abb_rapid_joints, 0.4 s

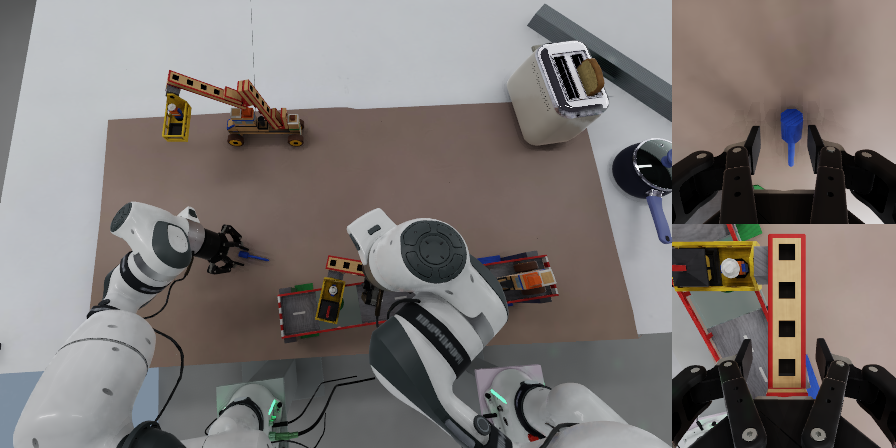R joints -56 -16 96 -98 20 103 -36, 374 60 268, 2 8 -100, 96 -26 -1, 59. L joints 2 4 5 -133 -29 119 -44, 453 402 24, -15 -47 -87, 95 -30 0, 43. Camera 324 140 934, 23 -2 -97, -5 -100 1
T_ROB_R: MoveAbsJ [-56.0,-16.5,95.7,-97.8,19.8,103.2,-36.4], vmax, fine, tool0;
T_ROB_R: g_MoveTo 59.3;
T_ROB_L: MoveAbsJ [1.8,4.4,5.3,-133.0,-29.5,118.8,-43.7], vmax, fine, tool0;
T_ROB_L: g_MoveTo 43.4;

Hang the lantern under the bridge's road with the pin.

T_ROB_R: MoveAbsJ [-54.7,-16.5,94.8,-99.2,19.5,105.0,-36.9], vmax, fine, tool0;
T_ROB_R: g_MoveTo 59.5;
T_ROB_L: MoveAbsJ [1.8,5.8,5.3,-131.6,-30.5,118.6,-42.9], vmax, fine, tool0;
T_ROB_L: g_MoveTo 43.8;
